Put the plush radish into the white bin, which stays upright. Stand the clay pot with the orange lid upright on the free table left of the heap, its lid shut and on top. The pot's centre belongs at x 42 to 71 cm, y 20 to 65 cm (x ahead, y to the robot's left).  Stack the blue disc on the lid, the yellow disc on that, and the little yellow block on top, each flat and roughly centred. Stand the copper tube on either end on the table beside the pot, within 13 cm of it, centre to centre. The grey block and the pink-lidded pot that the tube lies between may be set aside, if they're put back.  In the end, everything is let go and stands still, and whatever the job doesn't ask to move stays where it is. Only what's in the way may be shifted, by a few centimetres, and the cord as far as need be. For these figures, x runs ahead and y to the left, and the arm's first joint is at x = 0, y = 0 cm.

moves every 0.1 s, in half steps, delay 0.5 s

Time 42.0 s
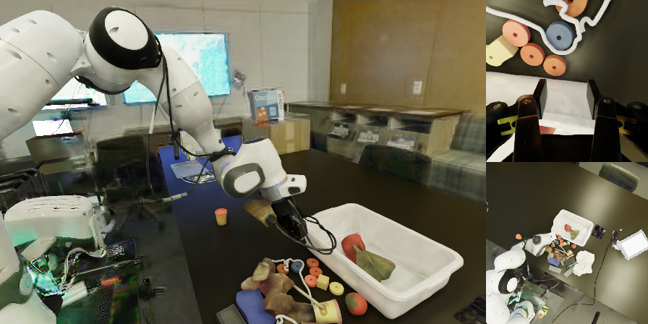C518 R536620408534594501543485411045e435483382

R502544477
R502540480
R502538480
R500538479
R500540479
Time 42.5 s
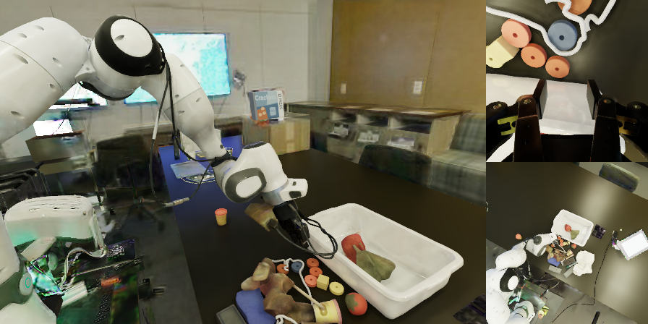C518 R537623407536593500541484410045e436486383

R500540479
R499540480
R499540480
R499540480
R499540480
R499540480
R499536483
R499526490
R500512497
R501502504
R500498506
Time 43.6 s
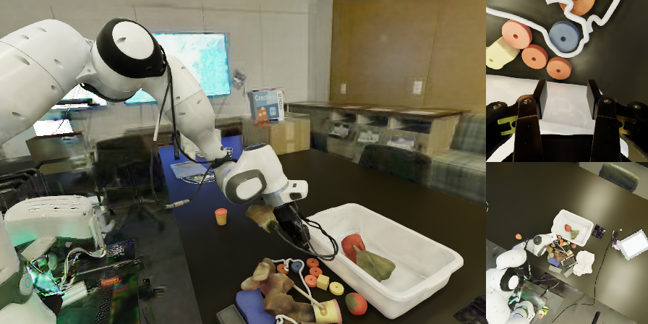C518 R538625405536593499541483410045e437488383

R498496504
R497498503
R497498503
R497498503
R497498503
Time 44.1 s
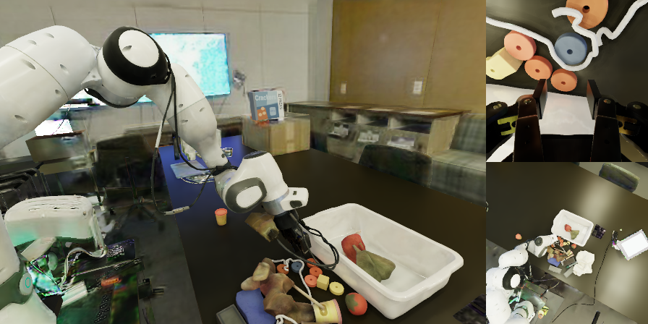C518 R538629404537593498540482410045e438491384

R497498503
R496498501
R496498501
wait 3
R503502503
R509508505
R514518504
R514528501
R513530500
R512532498
R511530501
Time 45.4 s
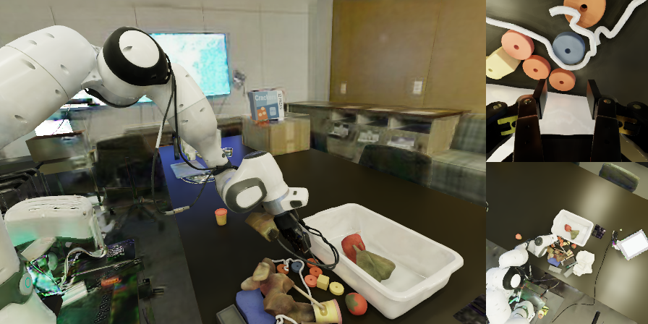C518 R538629404537593498541483410045e438491384

R511528501
R511526501
R507526499
R503524497
R503520497
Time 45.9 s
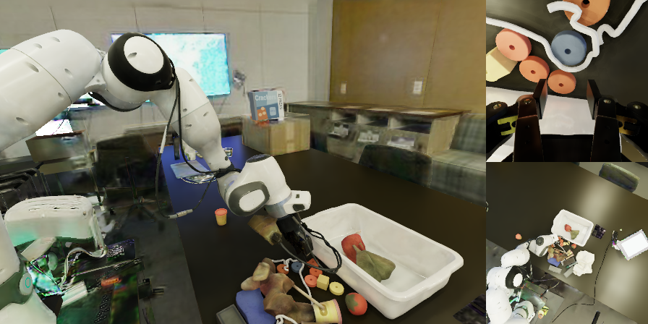C518 R540632404536593499541483410045e440494383

R502514499
R503508500
R504506502
R504504502
R503506500
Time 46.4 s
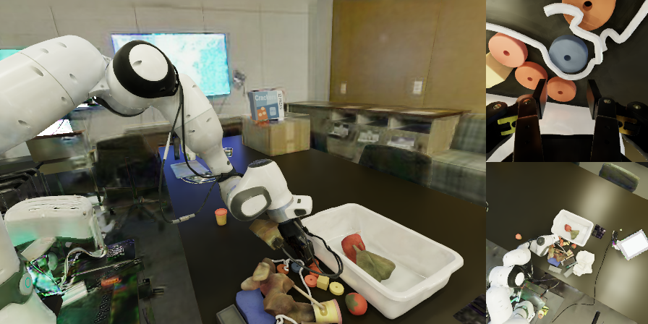C518 R540636404536593499541483410045e442497383

R503506500
R502506499
R502506499
R502506499
R502506499
R502506499
R503506500
R503504500
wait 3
R499498498
R495498497501500502500
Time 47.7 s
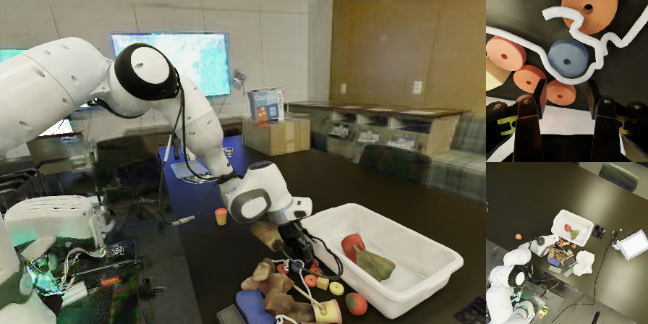C518 R540637404536593499541483410045e442498383

R488500492507500505500
R480500488511500507500
R474496485516500510500
R472490482518500509500
R470488483513500510500
R466488484511500509500
R461488488509498508500
R460488492509498508500
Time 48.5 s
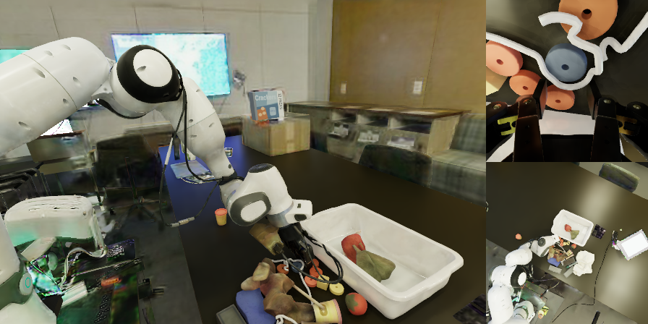C518 R540638404536593502541486410045e444498381

R461488491508498506500
R464486488506498508500
R467486489502498506500
R471486490
R475486492
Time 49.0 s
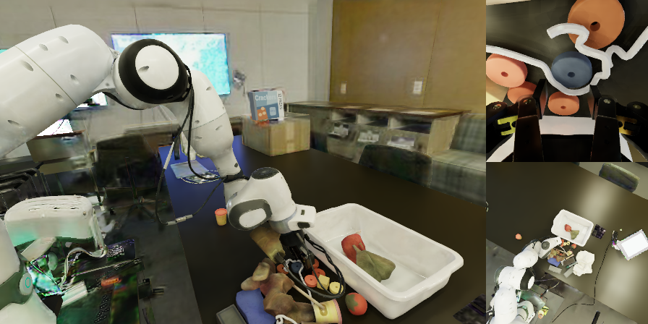C518 R538639402532594511541496409045e452495372

R475486495
R478486495
R478486495
R479486494
R479486494
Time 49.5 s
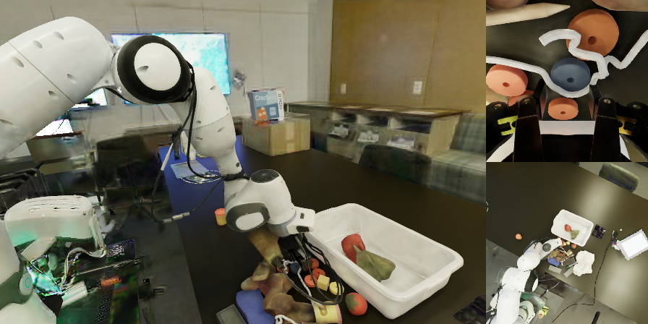C518 R537639401530594514541500409045e454493368

R479486494
R479486494
R479488494
R481488495
R485490497
R489494496
R490496498
R493498498
R493498498
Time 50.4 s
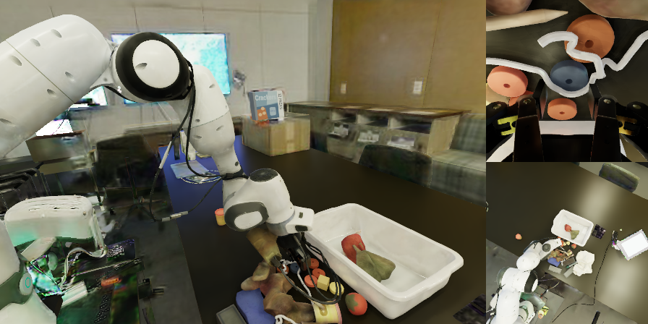C518 R535638401530594514542500409045e454492367

R493498498
R493498498
R493498498
R493498498
R496498498
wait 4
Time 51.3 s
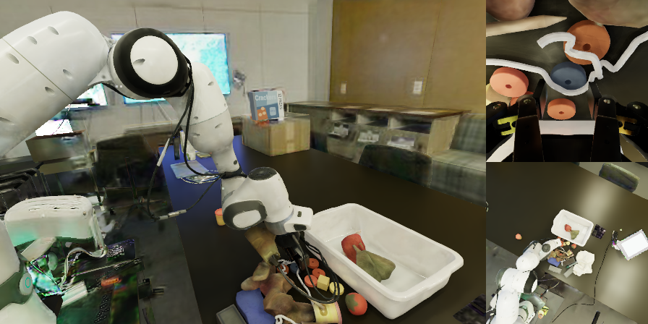C518 R534638401529595514542500409045e453491367

R500502500
R500506500
R500506500500502500460
R500506500500502500460
R500506500500502500460
R500506500500502500465
R500506500500502500465
